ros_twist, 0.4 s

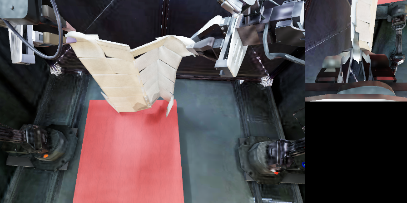R 137 -53 558, 36 73 -58, -93 32 -18, 11. L 148 218 554, 41 -61 -68, 87 4 50, 11. Camera -154 21 848, 45 1 -89, 6 -100 1

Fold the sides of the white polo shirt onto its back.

right_twist: {linear: {x: 0.054, y: 0.006, z: -0.003}, angular: {x: -0.24, y: -0.58, z: 0.32}}
right_gripper: {position: 0.000}
left_twist: {linear: {x: 0.045, y: 0.012, z: -0.003}, angular: {x: 0.00, y: 0.00, z: 0.00}}
left_gripper: {position: 0.000}
